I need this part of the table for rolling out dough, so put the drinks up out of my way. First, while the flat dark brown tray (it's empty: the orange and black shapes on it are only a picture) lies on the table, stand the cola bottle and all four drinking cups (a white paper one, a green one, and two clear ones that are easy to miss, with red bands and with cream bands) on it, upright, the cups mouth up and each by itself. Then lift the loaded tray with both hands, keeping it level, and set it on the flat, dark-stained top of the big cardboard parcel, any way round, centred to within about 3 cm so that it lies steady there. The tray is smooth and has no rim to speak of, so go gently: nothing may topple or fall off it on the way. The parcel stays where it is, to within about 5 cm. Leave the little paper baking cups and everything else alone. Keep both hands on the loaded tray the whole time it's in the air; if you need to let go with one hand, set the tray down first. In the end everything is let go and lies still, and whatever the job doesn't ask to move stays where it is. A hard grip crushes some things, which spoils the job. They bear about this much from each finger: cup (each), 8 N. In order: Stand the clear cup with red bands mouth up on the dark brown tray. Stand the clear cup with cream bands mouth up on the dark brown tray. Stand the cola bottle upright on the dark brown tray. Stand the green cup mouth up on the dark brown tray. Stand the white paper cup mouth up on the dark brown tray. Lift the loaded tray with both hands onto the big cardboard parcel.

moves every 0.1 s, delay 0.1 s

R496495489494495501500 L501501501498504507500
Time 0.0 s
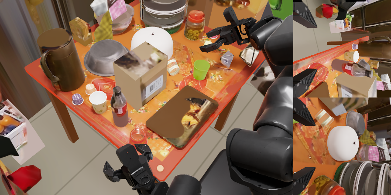C551 R566702500428560533542500591108e656691420 L479705353456560567582497557108e577685270

R492491478488489501500 L501503503497507514500
R491486478487488502500 L505509502496508516500
R492486479487488502500 L506510502496509516500e512478475
R492486478487487501500 L506510502495509515500e505478475
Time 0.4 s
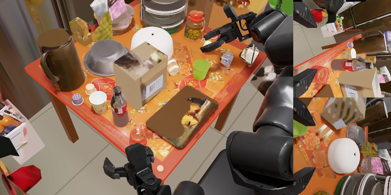C551 R563698491423563512527516595108e656688427 L479705354450552569586517549108e581681265

R492486478487488501500 L505511501495509515500
R490487477487488501500 L505509503496509516500
R490489476487488501500 L504510502496508516500
R489492474491492499500 L504509502496508516500
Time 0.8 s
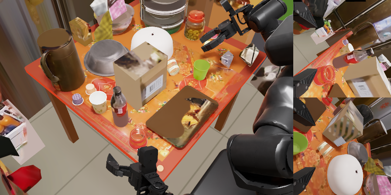C551 R559693480422561485509535593108e656683438 L480707355447543573584541536108e582674258

R488495472495495496500 L504509502496509516500e492490489
R488497470500500492500e520469533 L504508502496508515500e490492490
R486497465503502490500e511472530 L504508501496508514500
R488496466504502492500e507477525 L503506501497505509500
